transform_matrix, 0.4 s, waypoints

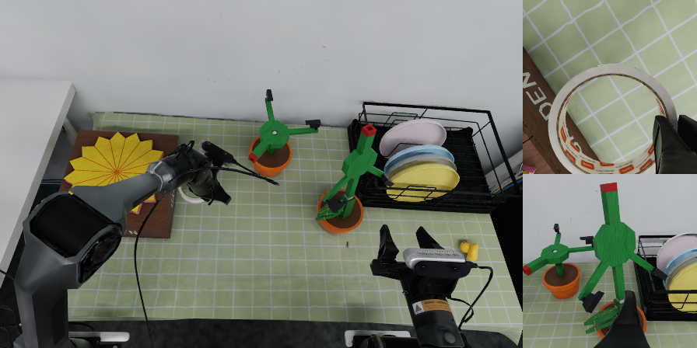R 196 -305 327, 96 -2 -28, -2 -100 -1, 58. L 367 66 112, 16 -9 -98, -55 -84 -2, 8. Camera 5 -2 893, 47 -7 -88, -1 -100 8
right matrix: 0.277 -0.024 0.961 0.196 -0.018 -1.000 -0.020 -0.305 0.961 -0.011 -0.277 0.327; gripper: 0.058
left matrix: 0.821 -0.547 0.162 0.367 -0.541 -0.837 -0.087 0.066 0.183 -0.016 -0.983 0.112; gripper: 0.008

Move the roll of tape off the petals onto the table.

right matrix: 0.279 -0.015 0.960 0.197 -0.012 -1.000 -0.012 -0.305 0.960 -0.008 -0.279 0.327
left matrix: 0.760 -0.630 0.156 0.352 -0.619 -0.776 -0.120 0.047 0.197 -0.005 -0.980 0.035; gripper: 0.000
